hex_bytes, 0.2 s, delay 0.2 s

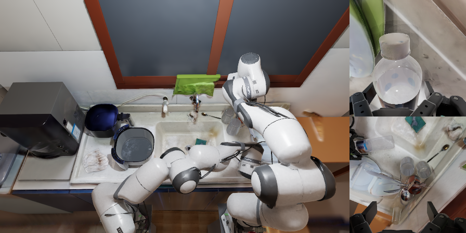R 374 881 668, 22 96 14, -51 0 86, 88. L 440 1250 442, -6 89 46, -73 27 -63, 84. Camera 1277, 0 84 54, 100 0 0

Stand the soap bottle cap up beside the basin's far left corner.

8008008008008008000168008008057FD7FF7F58B0
